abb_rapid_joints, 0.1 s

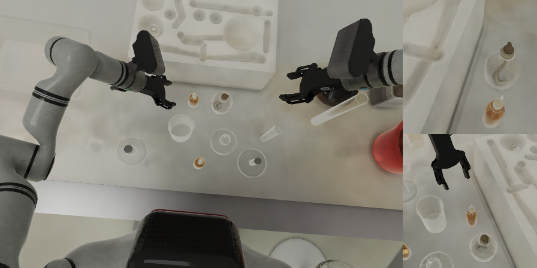R joints 47 67 -91 -67 -87 -96 125, 408 -212 294, 15 47 -87, 96 -29 1, 53. L joints -44 -105 86 69 122 85 -131, 414 90 136, 16 -48 -87, -95 -30 -1, 61. Camera 154 12 854, 20 -4 -98, 9 -99 6
T_ROB_R: MoveAbsJ [47.0,67.1,-90.7,-67.4,-87.1,-96.4,124.8], vmax, fine, tool0;
T_ROB_R: g_MoveTo 53.3;
T_ROB_L: MoveAbsJ [-43.8,-104.5,86.3,69.1,122.2,85.4,-131.5], vmax, fine, tool0;
T_ROB_L: g_MoveTo 61.0;

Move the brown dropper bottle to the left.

T_ROB_R: g_MoveTo 53.9;
T_ROB_L: MoveAbsJ [-51.2,-109.2,84.9,65.2,128.5,85.8,-136.5], vmax, fine, tool0;
T_ROB_L: g_MoveTo 62.0;
